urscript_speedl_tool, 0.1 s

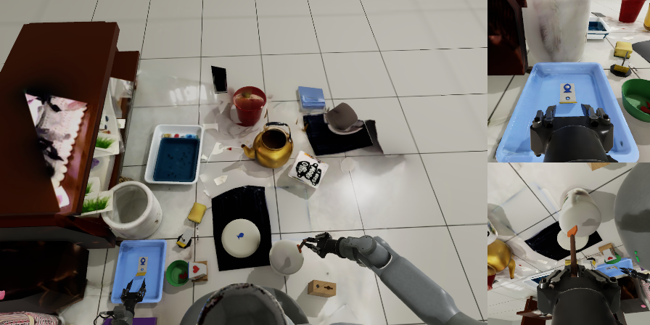R 235 1171 286, -58 76 30, -46 0 -89, 12. L -499 1494 183, -5 62 79, 100 0 6, 54. Camera 1542, 0 88 48, 100 0 0

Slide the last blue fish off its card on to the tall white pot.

speedl(in_tool([0.000, 0.000, 0.000, 0.00, 0.00, 0.00]), a=5) # right
rq_move(255) # right
speedl(in_tool([0.000, 0.000, 0.000, 0.00, 0.00, 0.00]), a=5) # left
rq_move(111) # left
